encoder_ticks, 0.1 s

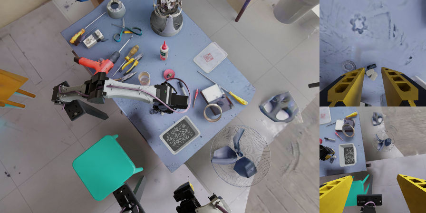R joints -13 78 98 -83 -6 -11, 278 -356 304, 47 0 -88, 0 -100 0, 94. L joints -39 148 135 -76 -1 -83, 390 -3 24, 3 1 -100, 70 -72 2, 36. Camera 279 -132 903, 11 16 -98, 83 -56 0
1901,2930,3157,1107,1983,1918,94,1601,3728,3579,1185,2033,1102,36

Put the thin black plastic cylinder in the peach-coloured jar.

1901,2930,3157,1107,1983,1918,94,1608,3752,3575,1188,2047,1096,36
